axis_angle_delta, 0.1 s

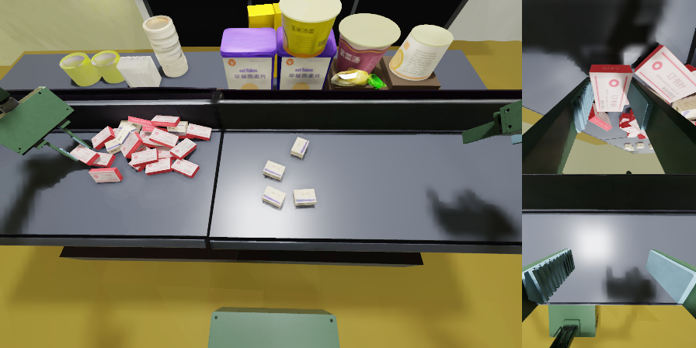R 624 -408 191, 37 0 -93, -1 -100 0, 86. L 684 562 44, -14 -30 -94, 91 -42 0, 38. Base. Head 14 41. Camera 365 32 520, 46 3 -89, 2 -100 -2

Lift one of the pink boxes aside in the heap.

right rotation: 0.46 0.35 -0.81 0.1
left position: 0.0 0.0 -0.3; rotation: -0.34 -0.16 -0.93 0.4; gripper: 3.2
base: 0.0 0.0 0.0
head: -0.1 -0.1
